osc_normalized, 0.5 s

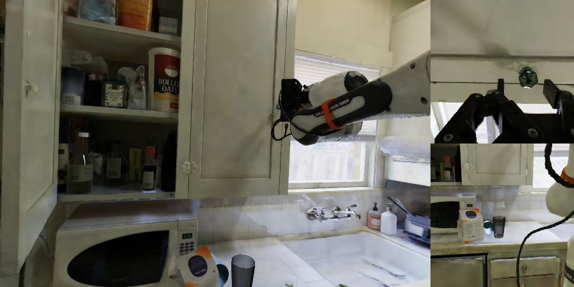R 640 -175 888, 92 -39 -2, 2 -1 100, 57. Camera 90 512 746, 84 -55 -1, -55 -84 4

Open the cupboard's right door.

[0.091, -0.036, 0.001, 0.000, 0.000, 0.000, -0.30]
